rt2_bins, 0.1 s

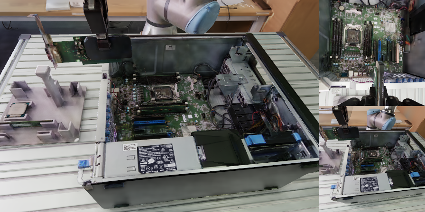R 373 -179 252, 18 4 -98, 98 1 18, 14. Camera 741 -125 493, -62 13 -78, 12 99 7

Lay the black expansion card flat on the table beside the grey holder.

0 111 110 128 127 124 128 255
